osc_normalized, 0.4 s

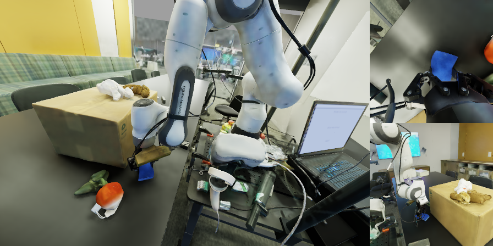R 416 227 13, 0 0 -100, 63 78 0, 62. Camera 194 565 512, 17 -86 -49, -95 -27 15

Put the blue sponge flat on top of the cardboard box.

[-0.002, -0.004, 0.191, -0.002, -0.002, 0.008, 0.50]
